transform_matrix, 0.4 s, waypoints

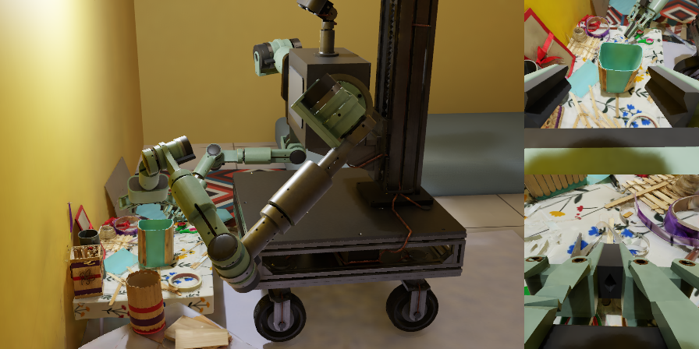R 512 -229 18, 52 64 -57, 78 -63 0, 0. L 549 101 227, 9 -75 -65, -99 -12 -1, 68. Base. Head 0 58. Camera 437 1645 876, -12 -93 -34, -99 13 0
right matrix: 0.355 0.777 0.520 0.512 0.440 -0.630 0.640 -0.229 0.825 0.002 -0.566 0.018; gripper: 0.000
left matrix: 0.069 -0.993 0.094 0.549 -0.646 -0.116 -0.754 0.101 0.760 -0.009 -0.650 0.227; gripper: 0.068
base: 0.000 0.000 0.000
head: 0.000 1.011

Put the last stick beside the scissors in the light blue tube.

right matrix: 0.310 0.832 0.460 0.514 0.469 -0.554 0.688 -0.255 0.827 0.002 -0.562 0.018
left matrix: 0.072 -0.993 0.089 0.550 -0.652 -0.115 -0.749 0.101 0.755 -0.004 -0.656 0.227; gripper: 0.070
head: 0.000 1.008
